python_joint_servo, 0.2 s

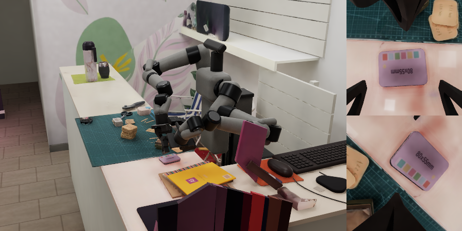R joints -73 7 -73 -107 1 39 -65, 321 214 52, -4 29 -96, 67 72 19, 0. L joints 50 75 83 -131 39 16 -94, 314 301 58, 11 -59 -80, -99 -8 -8, 89. Camera 819 1704 757, -32 -88 -34, -94 34 0
right.servo_j([-1.282, 0.122, -1.269, -1.868, 0.015, 0.686, -1.133])
right.gripper.move(0.000)
left.servo_j([0.869, 1.305, 1.450, -2.288, 0.689, 0.271, -1.641])
left.gripper.move(0.089)

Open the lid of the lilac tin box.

right.servo_j([-1.283, 0.100, -1.283, -1.851, 0.006, 0.697, -1.132])
left.servo_j([0.868, 1.315, 1.418, -2.271, 0.706, 0.283, -1.628])
